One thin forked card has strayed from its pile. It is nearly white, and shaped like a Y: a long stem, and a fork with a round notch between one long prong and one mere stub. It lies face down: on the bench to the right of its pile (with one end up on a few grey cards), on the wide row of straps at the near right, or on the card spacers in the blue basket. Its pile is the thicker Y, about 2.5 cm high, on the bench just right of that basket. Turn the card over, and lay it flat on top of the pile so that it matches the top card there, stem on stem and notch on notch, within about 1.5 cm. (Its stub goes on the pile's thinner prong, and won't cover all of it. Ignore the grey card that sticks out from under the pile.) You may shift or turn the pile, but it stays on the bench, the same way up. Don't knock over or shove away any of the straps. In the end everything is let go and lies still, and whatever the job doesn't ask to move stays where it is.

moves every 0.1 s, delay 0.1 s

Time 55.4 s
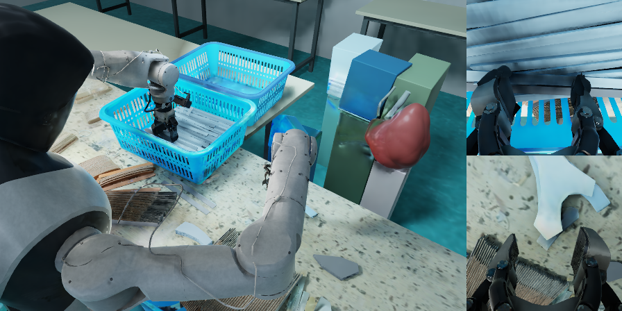C540 R537687433503595532599501490067e514629338 L438688507498600496580499440063e380598466

L505501505500497500500
L503501503
L502501503500498500500
L503501503500497501500
L504501504500497500500
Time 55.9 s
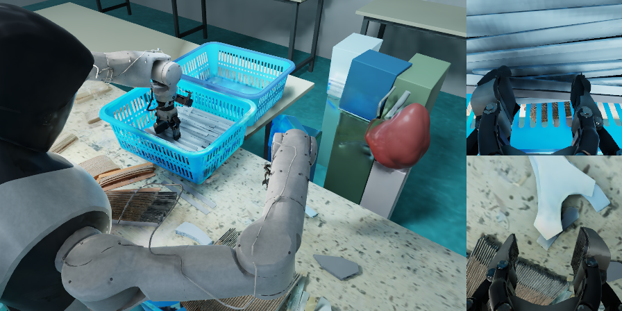C540 R537687433503595532599501490067e514629338 L440687509498600496582500443063e382601466

L503501503
L501501501
hold
L500502500
L500504500
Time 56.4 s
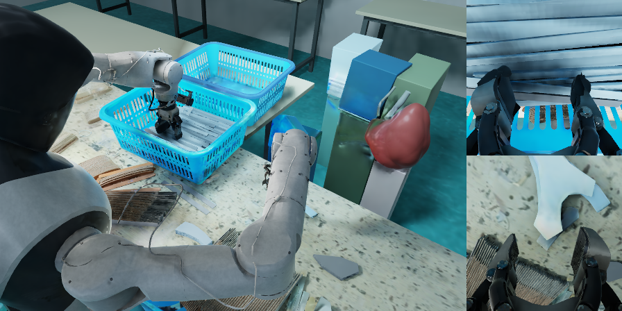C540 R537687433503595532599501490067e514629338 L441688510498600496583500445063e383602467

L500500500
L500500500
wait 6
L498495498500501500500
L496490497
L492491495500504500500
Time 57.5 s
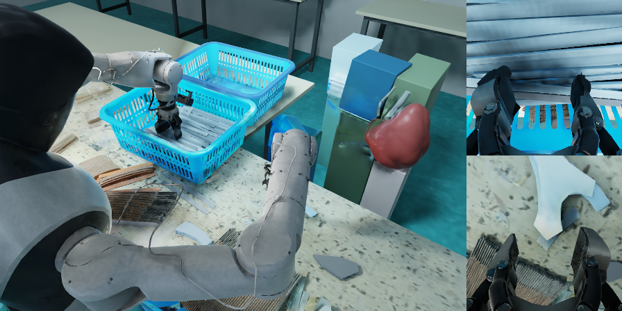C540 R537687433503595532599501490067e514629338 L440687510498600496583500444063e382602466

L489495494500505500500
L489498493500505500500
L489498493500505500500
L490498493500504500500
L491498494500503500500
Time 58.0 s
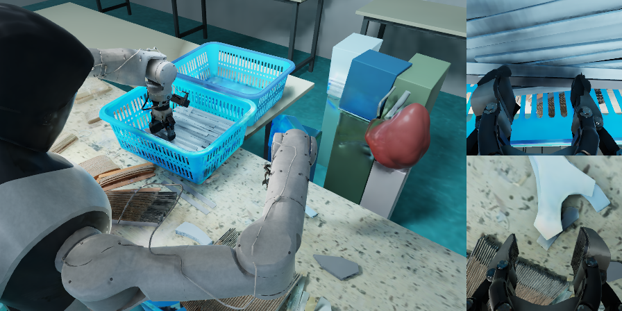C540 R537687433503595532599501490067e514629338 L435686506497600496578500437063e378596466

L495498497
L495499498500502500500
L495499498500503500500
L495499498
L497498499
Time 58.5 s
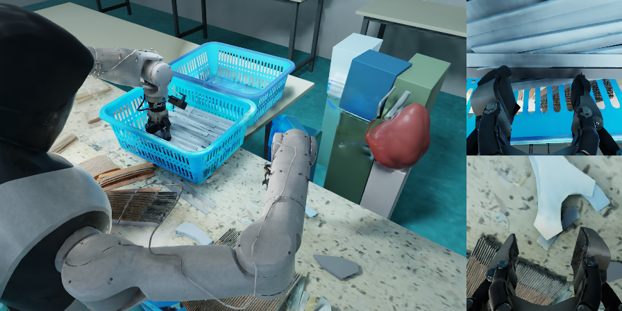C540 R537687433503595532599501490067e514629338 L432686504496600495575499434063e375594466

L497499499500502500500
L496499498e499493496
L495499497500502500500e498492495
L496498499
L499498500
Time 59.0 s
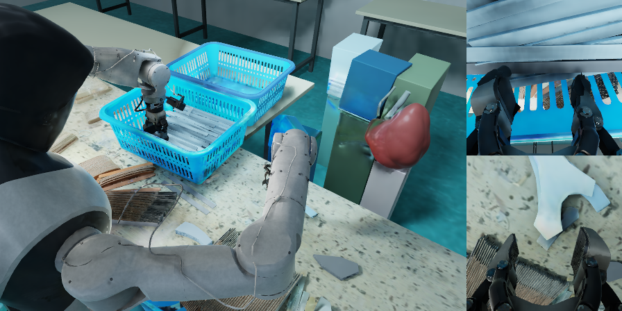C540 R537687433503595532599501490067e514629338 L431686503496600495573499432063e374592465

hold
hold
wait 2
L500502501
L500506501
L499508500
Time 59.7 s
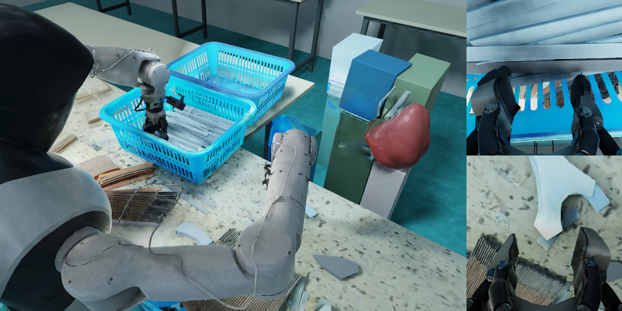C540 R537687433503595532599501490067e514629338 L431686503496600495573499431063e374591465

L499508499
L499508499
L499509499
L499508499
L499507499
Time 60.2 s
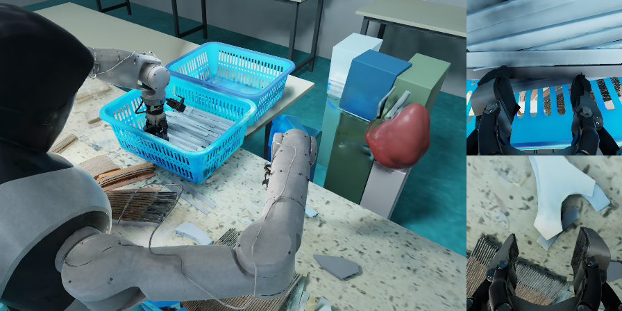C540 R537687433503595532599501490067e514629338 L431688503496600495573499431063e374592465

L499505499
L499504499
L499502499
L499503499
L499502500
L499501500
hold
L500500500
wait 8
L500501500
hold
L500502500
L502502501500499500500
L503501502500498500500
L505501504500497499500
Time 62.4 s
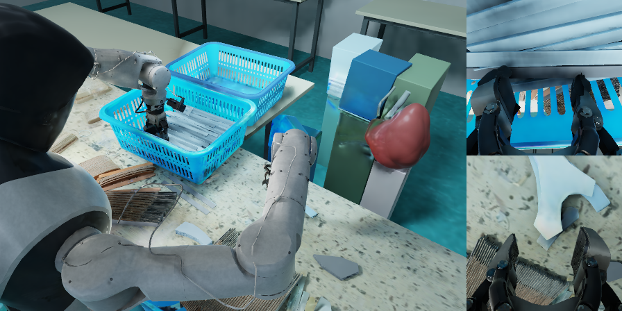C540 R537687433503595532599501490067e514629338 L431688503496600495574500432063e375593465

L505501504500497499500
L505501504501497500500
L505500504501497500500
L505500504500497500500
L505501504
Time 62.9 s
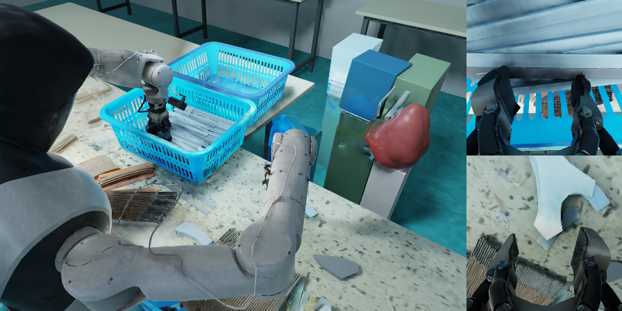C540 R537687433503595532599501490067e514629338 L433688505496600495577500436063e377595466

L506501504500497500500
L506501503500497499500
L505501503500497499500
L505501503500497500500
L506501503500497500500
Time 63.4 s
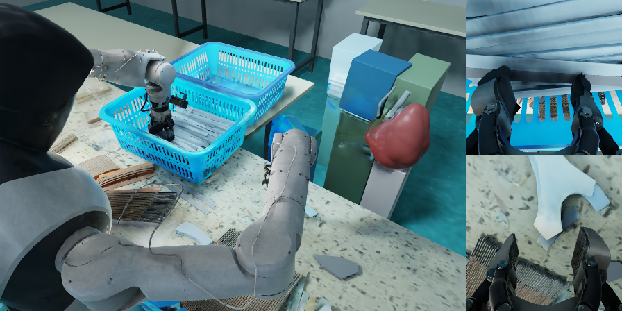C540 R537687433503595532599501490067e514629338 L435688507497600495580499441063e379597466

L506501504
L505501504500497499500
L505501503500497499500
L504501502
L503501500
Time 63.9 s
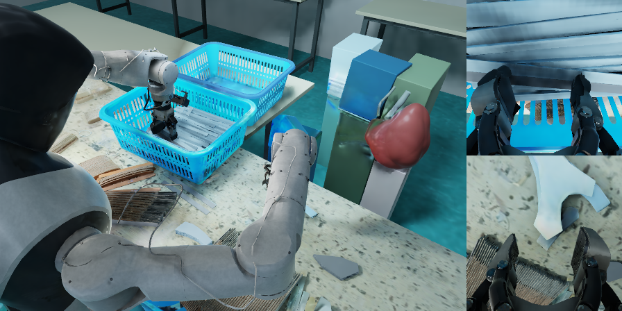C540 R537687433503595532599501490067e514629338 L437688509497600494583499444063e380599466

hold
hold
L500500500
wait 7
L500495498
L500489497500502500500
L499491493501504500500
L499495490501506500500
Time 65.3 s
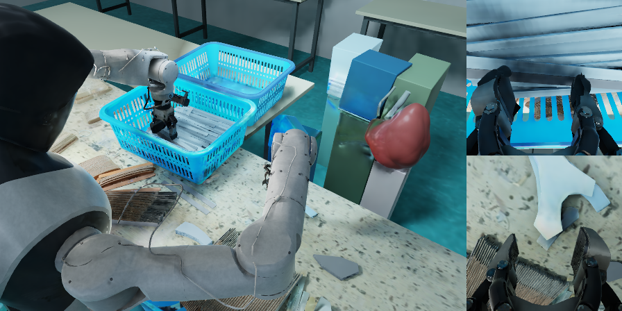C540 R537687433503595532599501490067e514629338 L437686508497600494582499443063e380598466

L498498487500507500500
L499498490501506500500
L499498494501503500500
L500498495501503500500
L500498495501503500500
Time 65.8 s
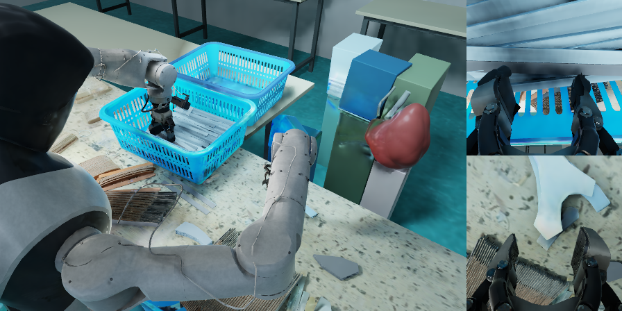C540 R537687433503595532599501490067e514629338 L436686503496600496576500436063e378594464

L500497495501503500500
L500497497
L500500498500502499500
L500502498
L500503498
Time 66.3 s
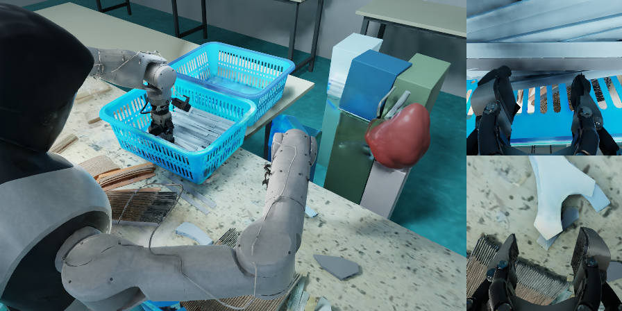C540 R537687433503595532599501490067e514629338 L436687501497600496574500432063e378593464

hold
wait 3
L500500501
L500503501
L500506500
L499506500
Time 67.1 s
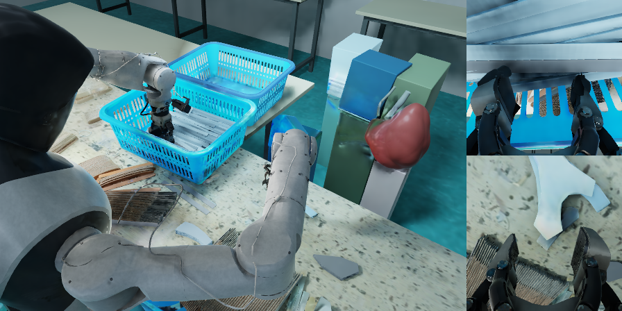C540 R537687433503595532599501490067e514629338 L436688501497600496574500432063e378593464

L499505500
L499504499
L500504501
L501503502500499501500
L502503503500497501500
L502502503500497500500
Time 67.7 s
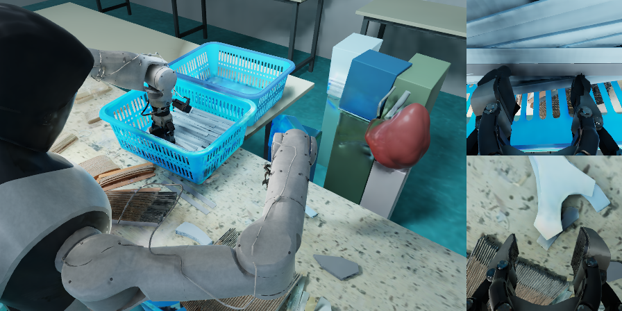C540 R537687433503595532599501490067e514629338 L437688501497600497575500433063e378594464

L502502503500497500500
L502502504500497500500
L502502504500497501500
L502503504500497501500
L502503504500497500500
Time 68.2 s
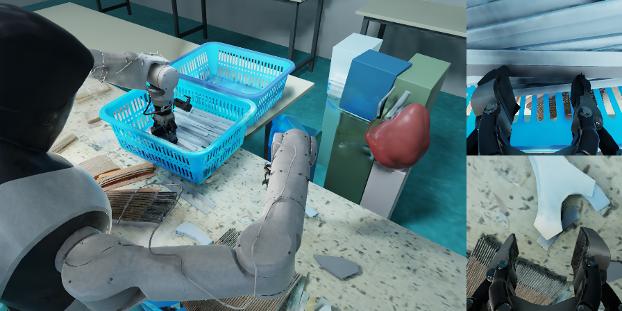C540 R537687433503595532599501490067e514629338 L438688503497600496578500437063e380595464

L502503504500497500500
L502503504500497500500
L502503504500497501500
L502503505500497501500
L502503505501497500500
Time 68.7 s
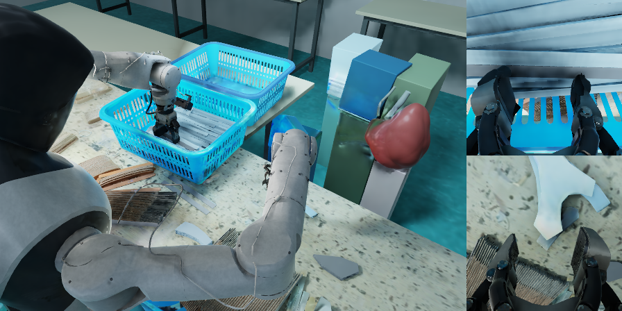C540 R537687433503595532599501490067e514629338 L440688504497600496581500441063e381597465

L501503505501497500500
L502503505500497500500
L500503504
L499504502
L498504501
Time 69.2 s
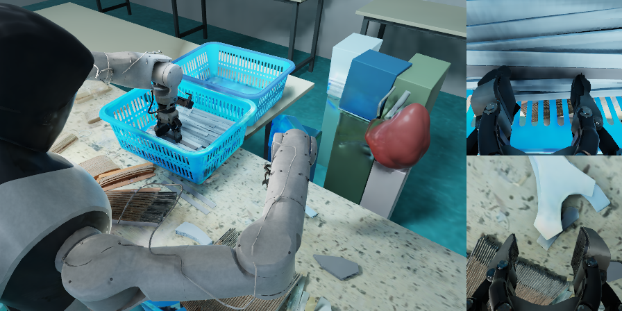C540 R537687433503595532599501490067e514629338 L441688505498600495583499445063e382599465

L498504501
L500500500
hold
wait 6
L499491500
L499481500
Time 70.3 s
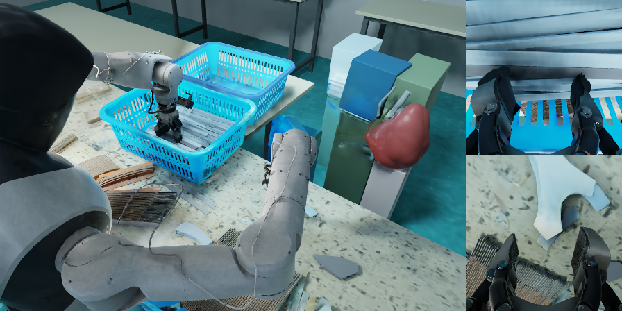C540 R537687433503595532599501490067e514629338 L441688505498600495584499445063e383598465

L501462502
L502450502
L503444503
L503444502
L502451503
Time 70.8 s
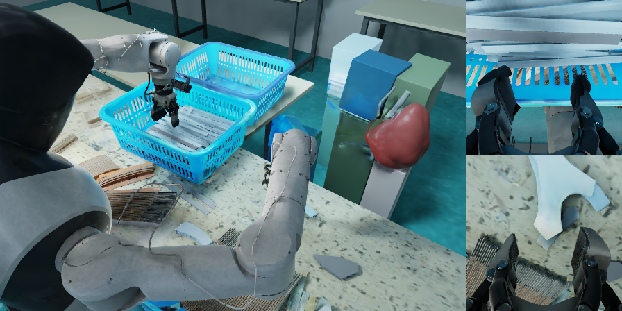C540 R537687433503595532599501490067e514629338 L440668505497600494584500445063e382593461

L502458503
L502476502
L497489507503500502500
L497497504e496499502
L499497501e493499505
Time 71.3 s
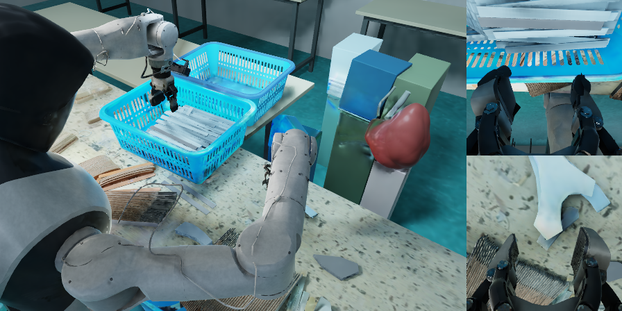C540 R537687433503595532599501490067e514629338 L441655505498600496583499445063e386588454

L501497500e492499506
L503497498
L501498500
L498498503e494500505
Le493500506
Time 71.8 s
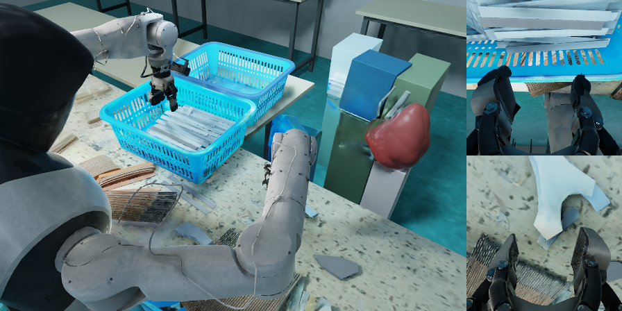C540 R537687433503595532599501490067e514629338 L441655506498600497583499445063e386588454

Le494500506
Le494500505
Le494501505
Le494501505
Le494501506
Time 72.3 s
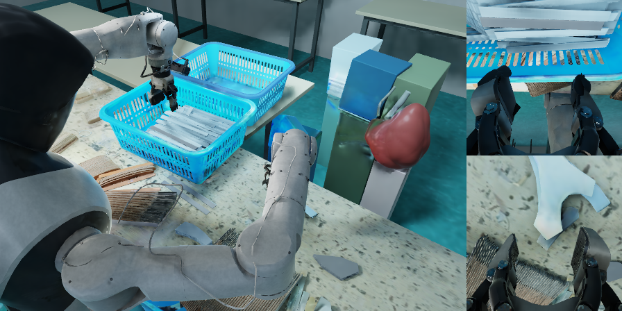C540 R537687433503595532599501490067e514629338 L441654505499600497583499445063e386588454

Le494501506
Le494501506
Le494501506
Le494501506
Le494501506
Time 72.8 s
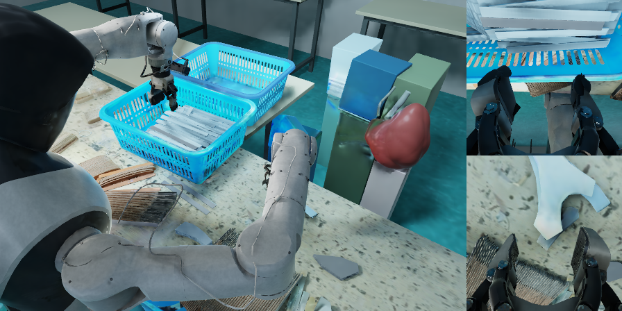C540 R537687433503595532599501490067e514629338 L441654506499600497583499445063e386588454

Le494501506
Le494501506
Le494501506
Le494501506
Le494501506
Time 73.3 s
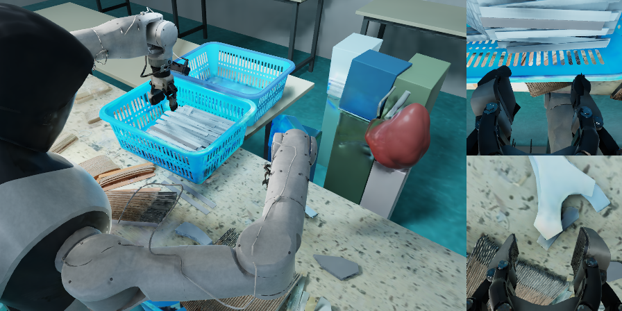C540 R537687433503595532599501490067e514629338 L441654506499600497583499445063e386588454

Le494501506
Le494501506
done
